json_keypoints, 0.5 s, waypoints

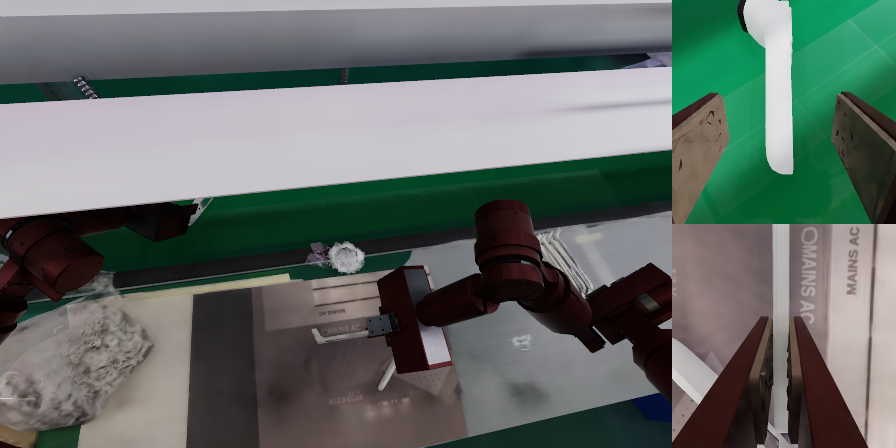R 330 -143 76, 1 34 -94, 100 0 1, 5. L 645 199 54, 52 -37 -77, -58 -82 0, 45. Base. Head -10 64. Camera 273 -14 655, 42 -15 -89, -17 -98 8
{"right": {"points": [329.7, -183.1, 188.8, 318.1, -142.6, 75.8, 342.7, -142.7, 75.9]}, "left": {"points": [582.1, 242.9, 146.1, 625.9, 172.1, 53.8, 663.4, 225.2, 53.7]}, "base": [0.0, 0.0, 0.000], "head": [-0.177, 1.117]}

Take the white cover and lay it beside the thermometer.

{"right": {"points": [329.0, -182.5, 188.3, 319.7, -142.0, 75.2, 339.7, -142.1, 75.3]}, "left": {"points": [519.6, 151.7, 166.6, 539.5, 70.9, 74.3, 590.5, 110.5, 73.2]}, "base": [0.0, 0.1, 0.002], "head": [-0.174, 1.114]}
